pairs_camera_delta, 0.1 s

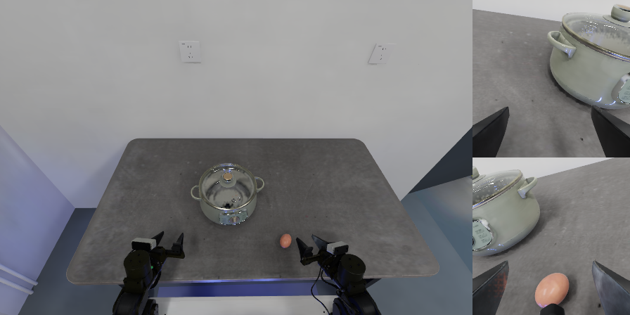R 245 286 793, -42 -44 80, 87 4 49, 70. L -222 268 777, 23 -42 88, 97 -1 -26, 73. Camera 884, 2 -70 -72

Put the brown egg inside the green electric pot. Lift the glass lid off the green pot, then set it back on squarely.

R: position x=+0 y=-5 z=-5 rotation rx=-5.2 ry=+0.2 rz=+2.3 grip=-1 | L: position x=+10 y=-35 z=-20 rotation rx=-3.1 ry=-0.1 rz=+2.8 grip=-1
